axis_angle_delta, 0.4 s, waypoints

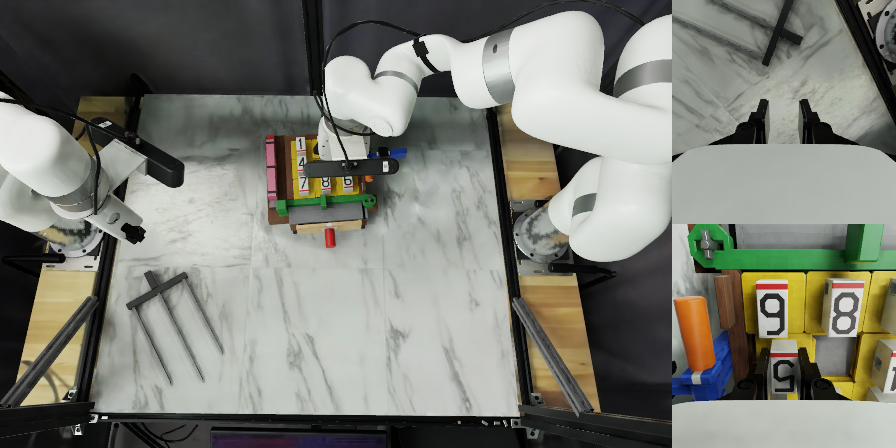R 136 -74 116, 0 1 -100, -9 100 1, 20. L -69 304 244, 0 0 -100, 56 83 0, 26. Camera -317 -66 991, 33 1 -94, 1 -100 0

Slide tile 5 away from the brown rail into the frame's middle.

right position: 0.0 0.3 0.0; gripper: 1.7
left position: 0.0 0.0 0.0; gripper: 2.8
